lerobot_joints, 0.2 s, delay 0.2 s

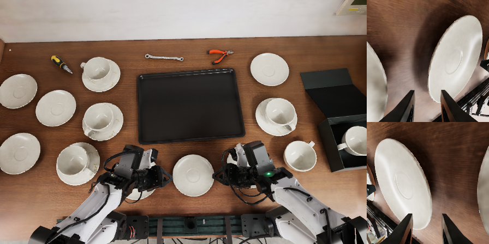R joints 20 67 16 -16 -36 36, 155 -87 43, 9 65 -75, -11 -74 -66, 29. L joints -19 66 15 -16 35 -36, 152 91 42, 10 -65 -75, 13 -74 66, 28. Camera 31 24 920, 35 1 -94, -2 -100 -1
{"right_j1.pos": 19.9, "right_j2.pos": 67.3, "right_j3.pos": 16.0, "right_j4.pos": -16.2, "right_j5.pos": -36.0, "right_j6.pos": 35.5, "right_grip.pos": 31, "left_j1.pos": -19.4, "left_j2.pos": 66.4, "left_j3.pos": 15.5, "left_j4.pos": -16.2, "left_j5.pos": 35.3, "left_j6.pos": -36.1, "left_grip.pos": 30}

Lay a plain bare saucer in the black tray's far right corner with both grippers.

{"right_j1.pos": 20.4, "right_j2.pos": 68.7, "right_j3.pos": 15.5, "right_j4.pos": -14.0, "right_j5.pos": -36.0, "right_j6.pos": 36.0, "right_grip.pos": 30, "left_j1.pos": -20.3, "left_j2.pos": 68.1, "left_j3.pos": 14.9, "left_j4.pos": -13.3, "left_j5.pos": 35.2, "left_j6.pos": -37.0, "left_grip.pos": 30}
